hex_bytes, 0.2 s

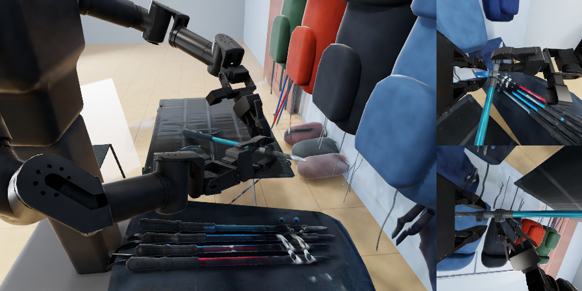R 151 426 616, 80 2 59, -18 -94 28, 44. L 139 434 681, 39 65 -66, -42 76 50, 18. Camera 627, 0 56 83, 100 0 0

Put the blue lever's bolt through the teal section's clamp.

80080080080080080083F800800800800800800FFF
